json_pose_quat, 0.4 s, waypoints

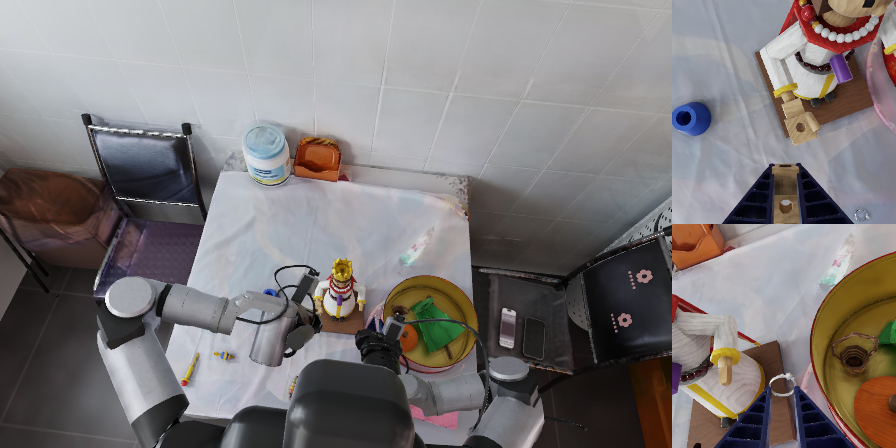R 372 -101 147, 86 4 -50, -12 -95 -29, 19. L 353 89 197, 45 -14 -88, -31 -95 0, 17. Camera 28 0 1264, 49 3 -87, 11 -99 2
{"right": {"position": [0.372, -0.101, 0.147], "rotation": [0.095, -0.858, 0.126, -0.489], "gripper": 0.019}, "left": {"position": [0.353, 0.089, 0.197], "rotation": [0.037, 0.958, -0.153, 0.241], "gripper": 0.017}}

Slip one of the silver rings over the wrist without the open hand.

{"right": {"position": [0.369, -0.073, 0.145], "rotation": [0.167, -0.802, 0.142, -0.555], "gripper": 0.015}, "left": {"gripper": 0.000}}
